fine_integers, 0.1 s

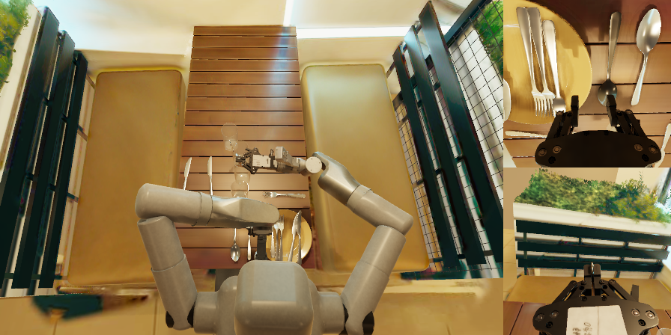R 466 103 346, 1 99 14, 98 -4 19, 2. L 251 18 129, -2 0 -100, -5 100 0, 33. Camera 68 54 1231, 39 0 -92, 4 -100 1
46572,10322,34641,-10233,-12248,-14280,213,25100,1826,12855,711,-31161,15,3279

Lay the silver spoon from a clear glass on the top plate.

44896,9105,35125,-10100,-13151,-14425,0,26853,5138,13489,961,-31279,-5,3336
